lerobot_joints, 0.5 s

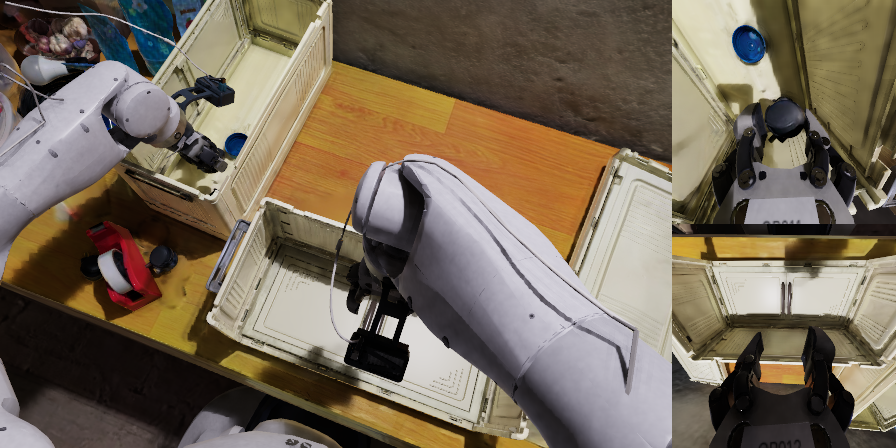R joints 53 -99 -53 -91 -83 -40 -59, 325 -8 281, -19 -3 -98, -2 100 -2, 55. L joints 30 -33 -22 -74 3 -6 -69, 504 373 147, 21 -20 -96, -29 -95 14, 51. Camera 182 6 938, 33 12 -93, 35 -94 0
{"right_j1.pos": 53.0, "right_j2.pos": -98.6, "right_j3.pos": -53.0, "right_j4.pos": -91.4, "right_j5.pos": -83.3, "right_j6.pos": -40.4, "right_j7.pos": -58.9, "right_grip.pos": 44, "left_j1.pos": 30.1, "left_j2.pos": -32.9, "left_j3.pos": -22.0, "left_j4.pos": -74.1, "left_j5.pos": 3.4, "left_j6.pos": -6.2, "left_j7.pos": -68.6, "left_grip.pos": 41}

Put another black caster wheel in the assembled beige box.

{"right_j1.pos": 53.0, "right_j2.pos": -98.6, "right_j3.pos": -53.0, "right_j4.pos": -91.4, "right_j5.pos": -83.3, "right_j6.pos": -40.4, "right_j7.pos": -58.9, "right_grip.pos": 45, "left_j1.pos": 32.3, "left_j2.pos": -41.0, "left_j3.pos": -20.1, "left_j4.pos": -60.8, "left_j5.pos": 5.6, "left_j6.pos": -11.0, "left_j7.pos": -64.1, "left_grip.pos": 9}
